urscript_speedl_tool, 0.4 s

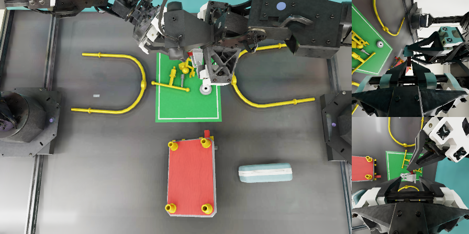R 33 480 256, -35 91 22, -3 -24 97, 54. L -4 478 257, 78 41 -47, 34 -91 -22, 11. Camera 680, -4 97 23, 100 4 0

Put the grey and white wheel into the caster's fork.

speedl(in_tool([-0.033, -0.023, 0.003, 0.11, -0.16, 0.02]), a=5) # right
rq_move(35) # right
speedl(in_tool([-0.135, -0.030, 0.020, -0.38, 0.01, -0.02]), a=5) # left
rq_move(255) # left
